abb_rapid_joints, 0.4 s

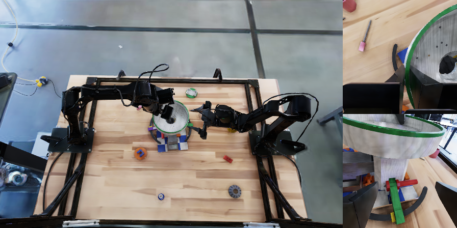R joints -14 91 17 53 -1 -10, 92 -95 98, 23 91 -36, 97 -18 16, 78. L joints 12 108 94 -67 -13 -55, 110 83 152, 24 -10 -97, -39 -92 0, 5. Camera -314 6 1024, 42 0 -91, 1 -100 1
T_ROB_R: MoveAbsJ [-13.9,90.6,17.0,53.2,-0.7,-10.0], vmax, fine, tool0;
T_ROB_R: g_MoveTo 78.1;
T_ROB_L: MoveAbsJ [11.9,108.2,93.9,-66.8,-13.0,-55.0], vmax, fine, tool0;
T_ROB_L: g_MoveTo 4.8;

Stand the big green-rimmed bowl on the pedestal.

T_ROB_R: g_MoveTo 79.6;
T_ROB_L: MoveAbsJ [11.8,108.2,92.2,-65.0,-13.0,-55.5], vmax, fine, tool0;
T_ROB_L: g_MoveTo 0.0;
